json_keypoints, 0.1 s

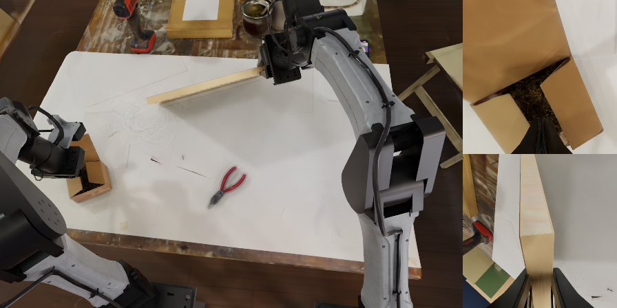R 515 16 179, 38 48 -79, -77 -31 -56, 17. L 261 444 75, 15 -1 -99, 6 -100 2, 3. Camera 5 -3 721, 45 11 -88, 11 -99 -7
{"right": {"points": [469.4, -41.2, 274.5, 529.2, 22.0, 189.8, 500.7, 10.4, 169.1]}, "left": {"points": [242.6, 445.5, 193.1, 261.5, 432.2, 74.8, 260.1, 455.3, 74.3]}}

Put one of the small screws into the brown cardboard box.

{"right": {"points": [469.6, -41.2, 274.5, 528.0, 21.4, 188.7, 502.2, 10.8, 170.0]}, "left": {"points": [241.9, 444.4, 198.4, 261.7, 435.2, 80.0, 260.4, 455.2, 79.9]}}
